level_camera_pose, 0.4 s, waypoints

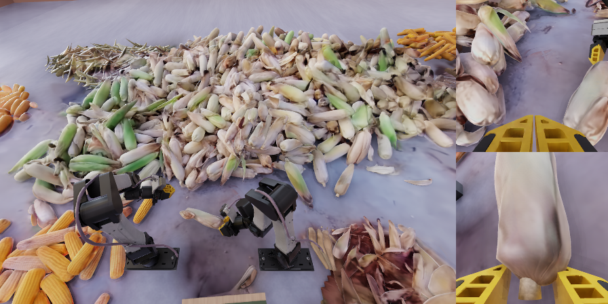R -50 887 270, -80 59 6, 36 40 84, 33. L -284 770 397, 87 41 27, 30 -3 -95, 0. Camera 943, -2 77 63, 100 3 0
R488722318420559506536540584033 L429692349587541527530497405000

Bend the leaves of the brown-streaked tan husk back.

R516716340417551480503540592000 L432695349589539526529498404000
